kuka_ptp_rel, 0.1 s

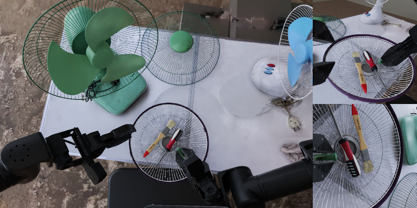R joints -60 -50 132 -137 -70 -5 -66, 220 -61 40, 52 33 -79, 54 -84 0, 17. L joints -21 93 -58 -138 -25 -5 -13, 287 130 156, 37 -70 -62, -44 46 -78, 39. Camera 198 37 993, 22 0 -98, 1 -100 0

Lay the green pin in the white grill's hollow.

R: PTP_REL {A1 -0.04, A2 -0.08, A3 -0.01, A4 -0.02, A5 0.00, A6 0.08, A7 0.06}
R: GRIP(34.2)
L: GRIP(75.5)
